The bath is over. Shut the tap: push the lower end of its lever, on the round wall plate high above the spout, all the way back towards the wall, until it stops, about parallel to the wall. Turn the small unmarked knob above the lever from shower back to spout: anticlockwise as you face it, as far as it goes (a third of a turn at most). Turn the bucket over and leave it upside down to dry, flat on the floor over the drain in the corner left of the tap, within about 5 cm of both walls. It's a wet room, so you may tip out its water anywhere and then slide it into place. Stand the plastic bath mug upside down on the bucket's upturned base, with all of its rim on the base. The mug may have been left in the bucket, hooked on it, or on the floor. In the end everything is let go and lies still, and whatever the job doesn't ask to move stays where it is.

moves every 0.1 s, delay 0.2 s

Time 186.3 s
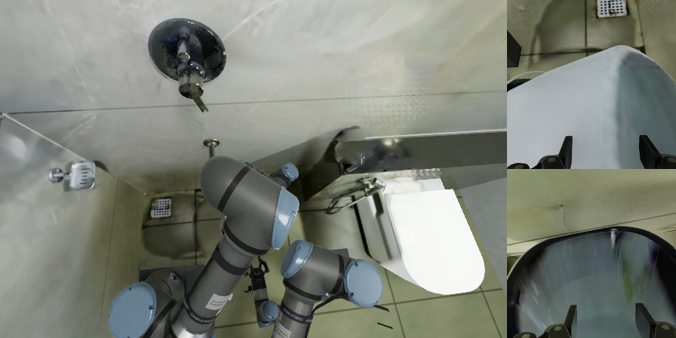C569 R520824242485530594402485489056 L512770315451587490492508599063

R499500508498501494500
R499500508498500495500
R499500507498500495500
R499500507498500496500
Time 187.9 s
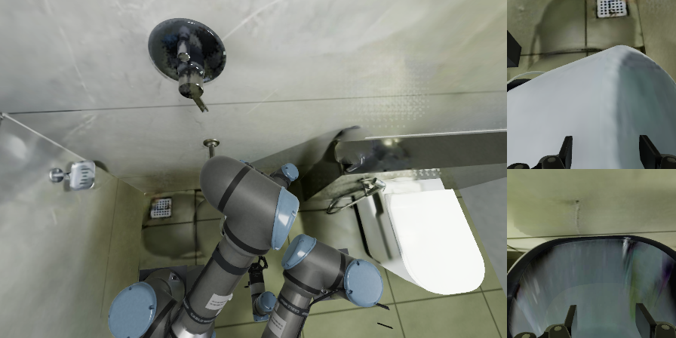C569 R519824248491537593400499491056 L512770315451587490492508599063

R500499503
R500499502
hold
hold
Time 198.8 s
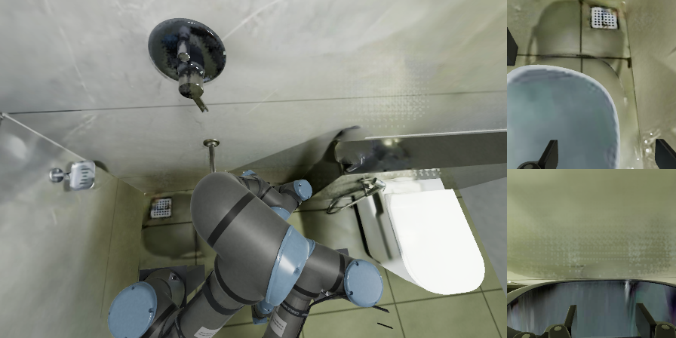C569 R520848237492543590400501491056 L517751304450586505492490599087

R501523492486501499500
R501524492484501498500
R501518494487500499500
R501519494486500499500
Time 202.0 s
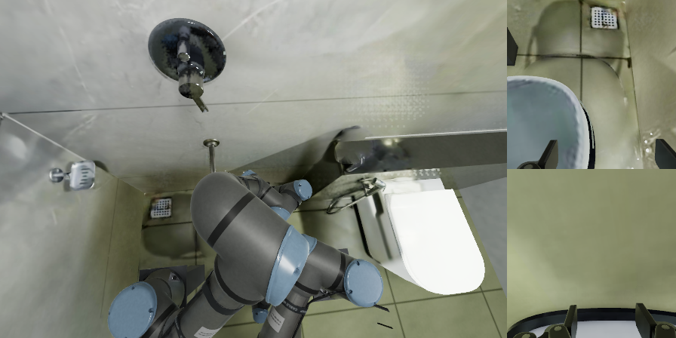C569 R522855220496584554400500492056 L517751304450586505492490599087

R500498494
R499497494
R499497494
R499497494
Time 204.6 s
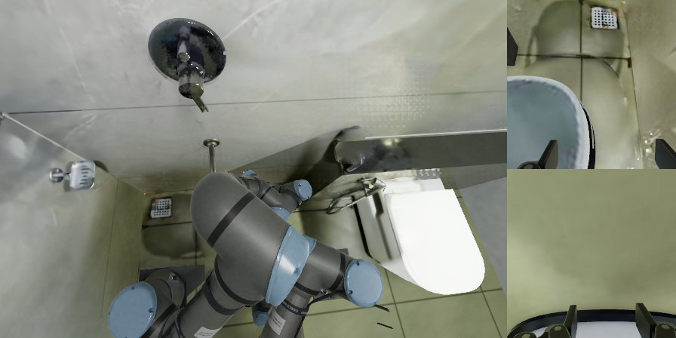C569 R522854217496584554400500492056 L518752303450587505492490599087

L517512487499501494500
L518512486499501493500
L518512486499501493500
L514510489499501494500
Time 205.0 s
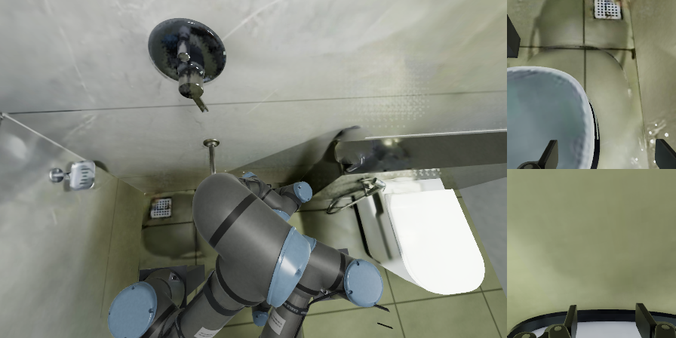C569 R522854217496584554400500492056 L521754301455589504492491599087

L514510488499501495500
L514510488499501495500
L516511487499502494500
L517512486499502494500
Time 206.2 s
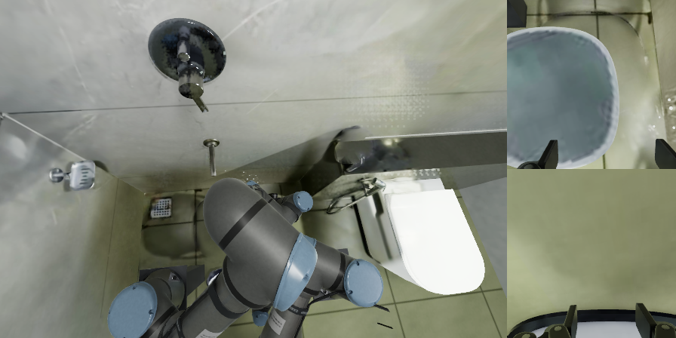C569 R522854217496584554400500492056 L532762291468595503495495600087

L516512485498504494500
L517512484498504494500
L517512484498504494500
L513510487498503496500
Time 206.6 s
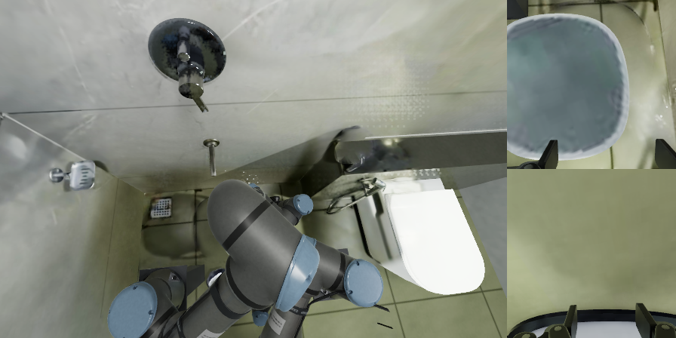C569 R522854217496584554400500492056 L535765288472596502498497600087

L513510487498503496500
L513510487498504496500
L515511486498504495500
L516511485498505495500
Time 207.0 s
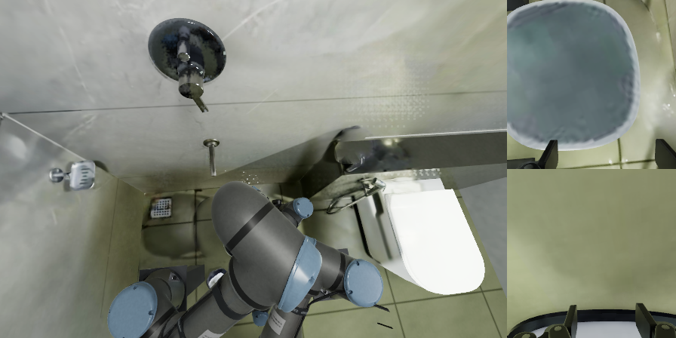C569 R522854217496584554400500492056 L539767285476597501500499600087

L516512484497505495500
L516512484497505495500
L516512484497505495500
L513509488498503496500
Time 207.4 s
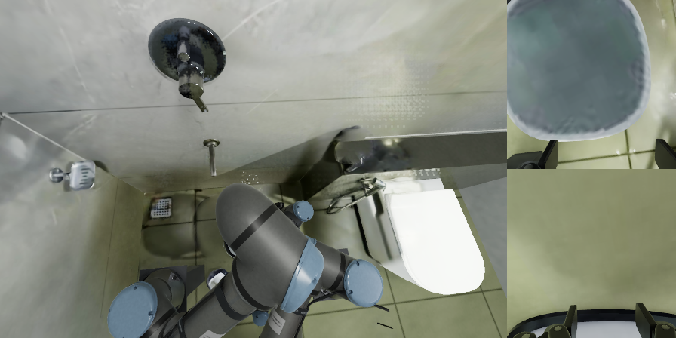C569 R522854217496584554400500492056 L542770281480598500504501600087

L514510488498503496500
L514511488498503496500
L514512487498504495500
L515513486498504495500
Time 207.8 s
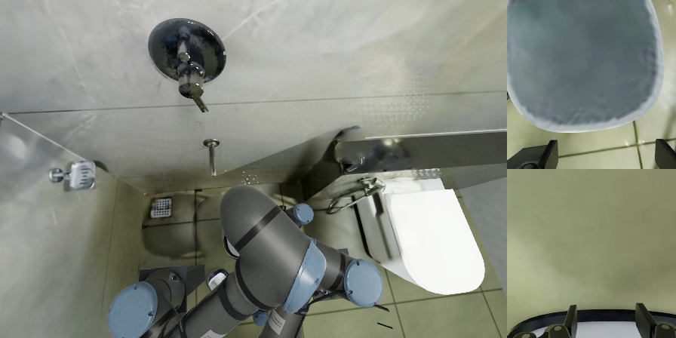C569 R522854217496584554400500492056 L545772278483599498507503600087

L515514485498505495500
L515514485499505495500
L516515485499505495500
L512511489499503496500
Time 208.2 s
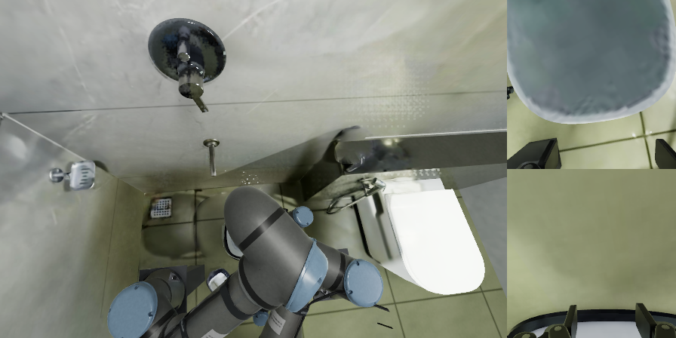C569 R522854217496584554400500492056 L548775275487599497511505599087

L511513490499503496500
L510515491500502496500
L509518490500502496500
L509520490500503496500
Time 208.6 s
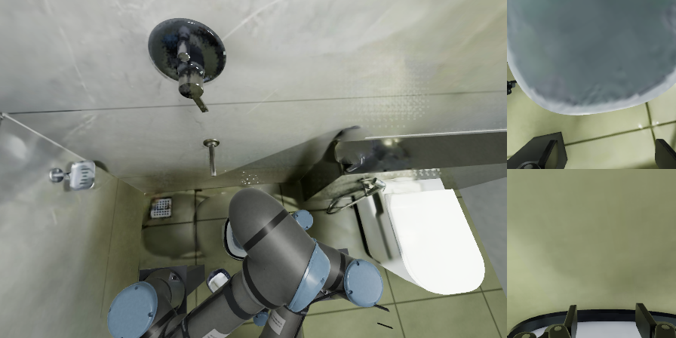C569 R522854217496584554400500492056 L551778272490599496514505599087

L509521490500503496500
L509521490500503496500
L508520490500503496500
L507516492501502497500
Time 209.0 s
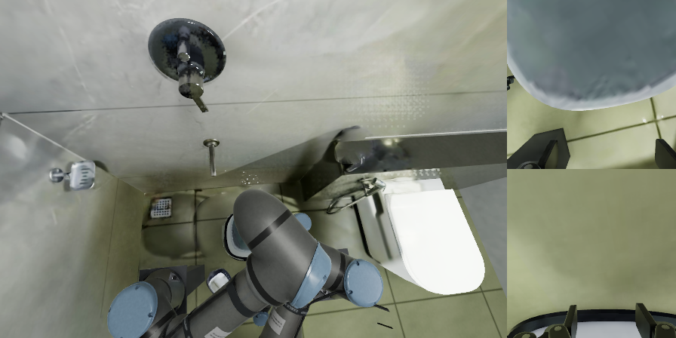C569 R522854217496584554400500492056 L553783269493600497516505599087

L506516493501502497500
L505515494501501497500
L504515495
L504514496
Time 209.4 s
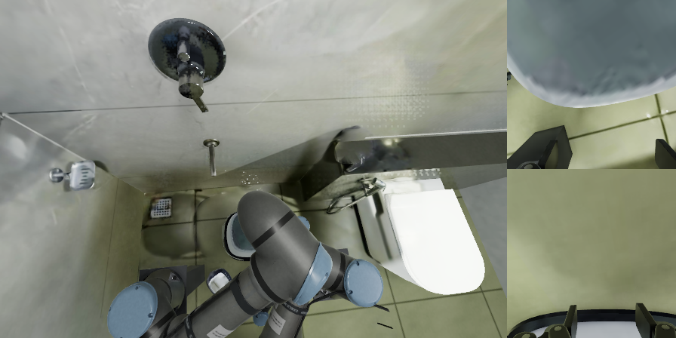C569 R522854217496584554400500492056 L554787267495600497518504598087

L503513496501501498500
L503512496
L503511497
L503510497
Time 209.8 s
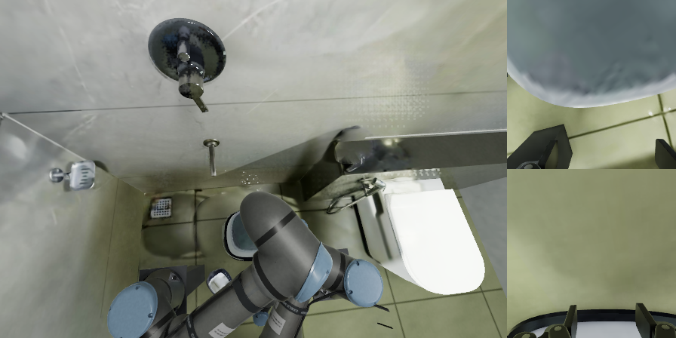C569 R522854217496584554400500492056 L555791266497600498518503598087

L503509497501501498500
L502508497
L502507498
L502507498
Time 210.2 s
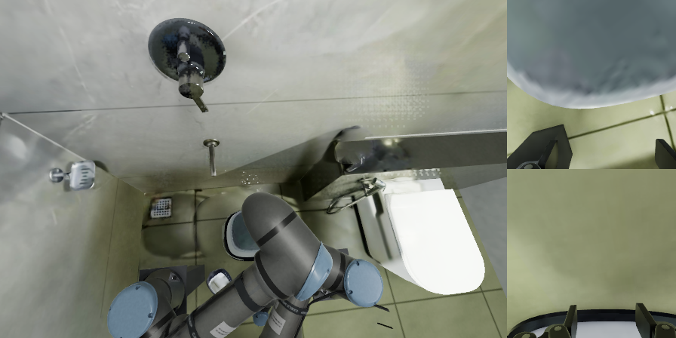C569 R522854217496584554400500492056 L555793266498600498519502598087

L502506498
L502506498
L502505498
L502505498
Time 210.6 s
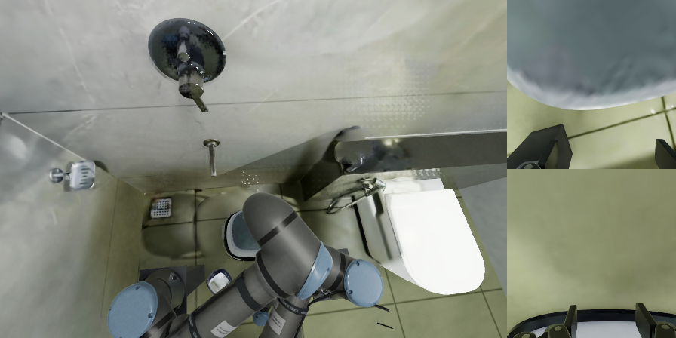C569 R522854217496584554400500492056 L555794265499600499519502598087

L502504499501500499500
L502504499
L502504499
L501504499
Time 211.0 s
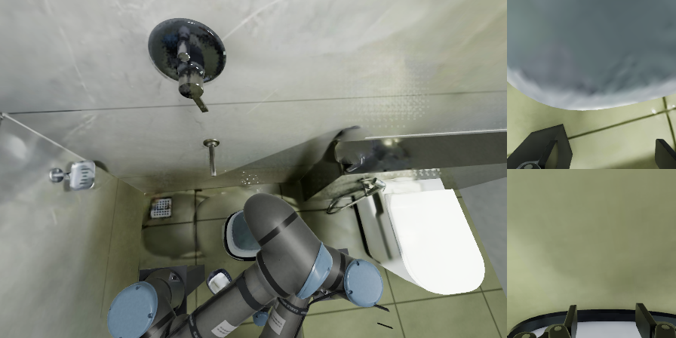C569 R522854217496584554400500492056 L556795265499600499519501598087

L501504499
L501504499500500499500
L502504499
L502504499
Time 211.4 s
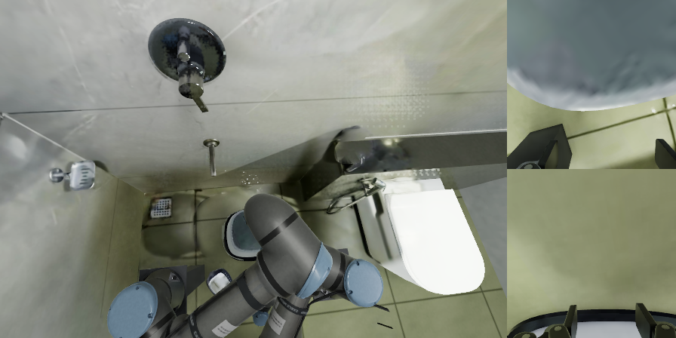C569 R522854217496584554400500492056 L556796265499600499519501598087

L502503499
L501502499
hold
hold
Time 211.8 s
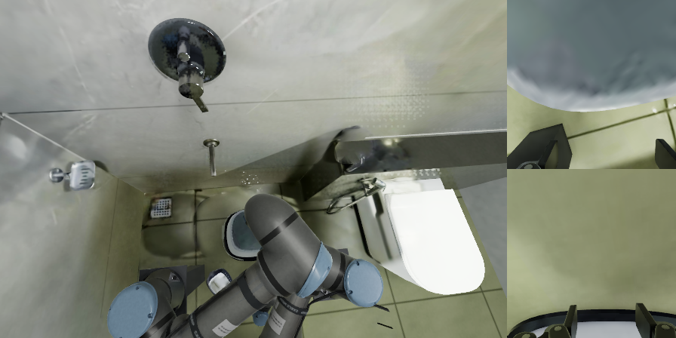C569 R522854217496584554400500492056 L556797265500600499519501598087

hold
L495501501
L489501502
L483501503500501499500
L479501504
L477501504
L476501505
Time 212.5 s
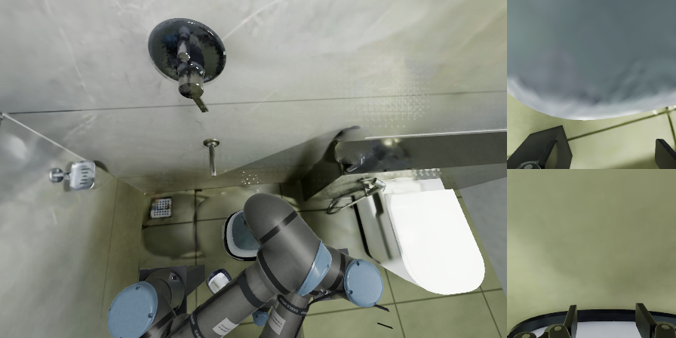C569 R522854217496584554400500492056 L553798265500600499520501598087

L482500504
L481500504
L481500504
L479500504
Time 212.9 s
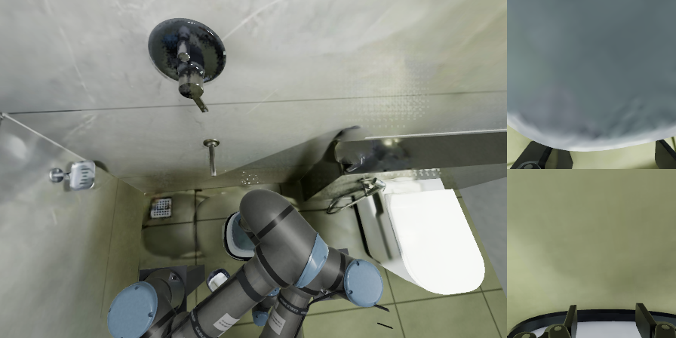C569 R522854217496584554400500492056 L548798266501600499520500598087

L477500505
L475500505
L475500505
L475500505
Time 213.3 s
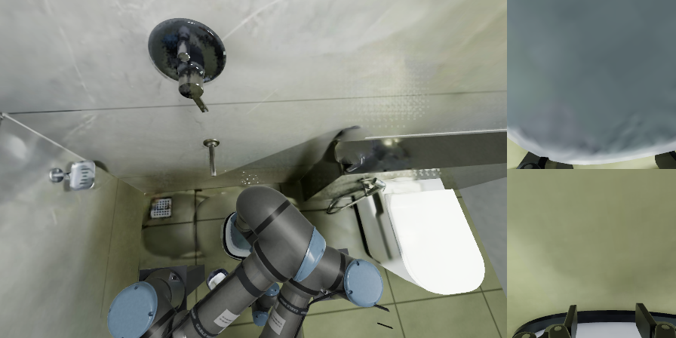C569 R522854217496584554400500492056 L543798267501600499520500598087

L475500505
L475501505
L475501505
L479501504
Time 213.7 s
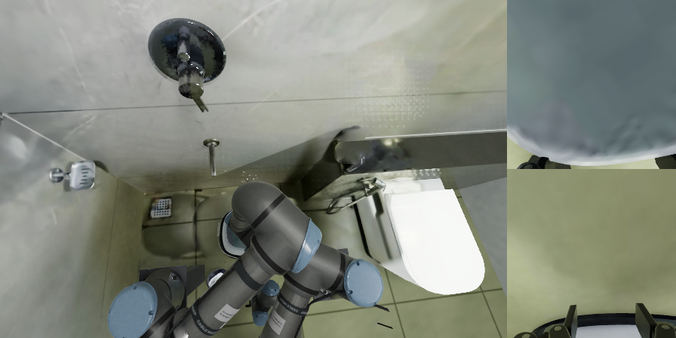C569 R522854217496584554400500492056 L538798268501600499520500598087

L479500504
L478500505
L477500505
L476500505
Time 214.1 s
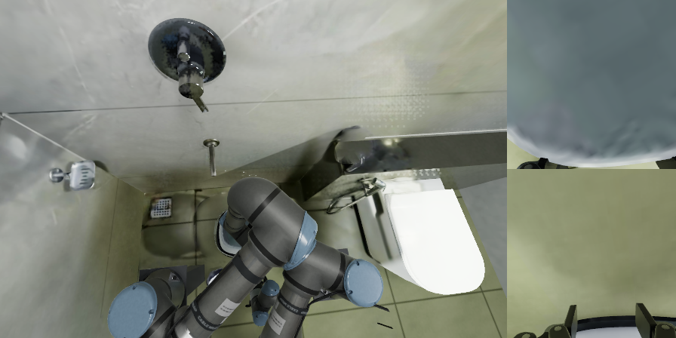C569 R522854217496584554400500492056 L533798269501600499520500598087

L475500505
L475500505
L474500505
L479500504
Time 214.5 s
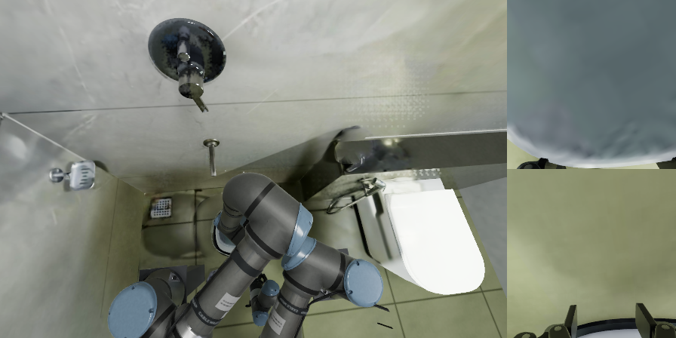C569 R522854217496584554400500492056 L527798270501600499520500598087

L479500504
L478500504
L477500504
L476500505
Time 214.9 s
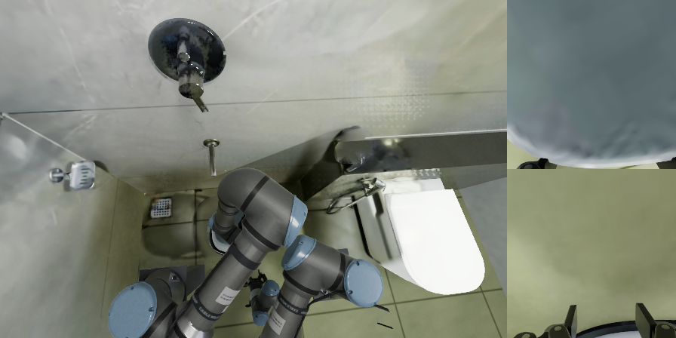C569 R522854217496584554400500492056 L522798271501600499520500598087

L475501505
L475501505
L475500505
L479500504
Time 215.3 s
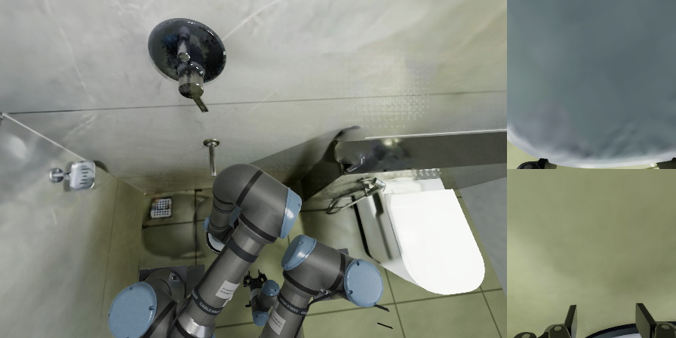C569 R522854217496584554400500492056 L516798272501600499520500598087

L479500504
L478500504
L477500504
L476500505
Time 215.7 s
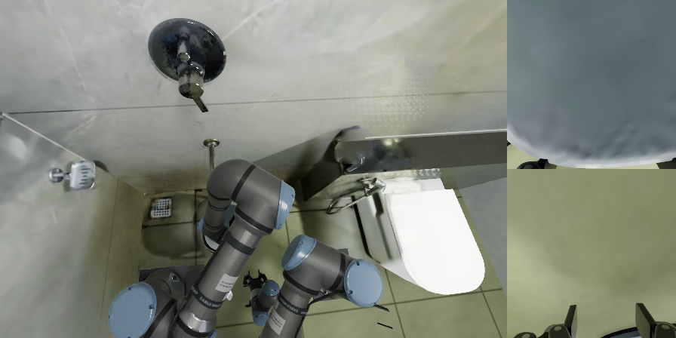C569 R522854217496584554400500492056 L511798274501600499520500598087

L475500505
L475500505
L475500505
L479500504
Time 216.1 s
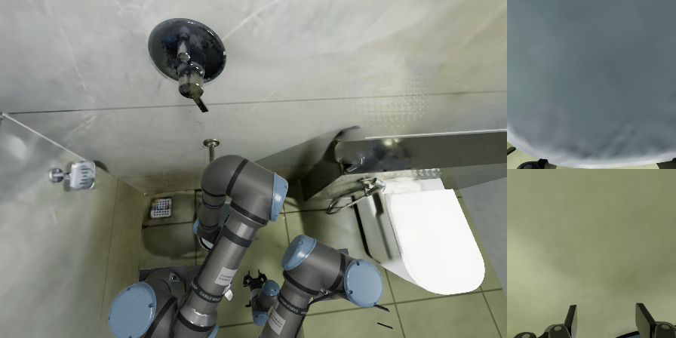C569 R522854217496584554400500492056 L505798275501600499520500598087

L479500504
L478500504
L477500504
L476500504
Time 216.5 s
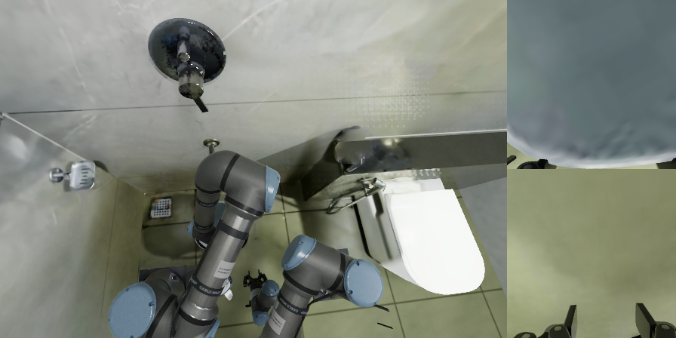C569 R522854217496584554400500492056 L500798276501600499520500598087

L475500504
L475500505
L475500505
L479500504
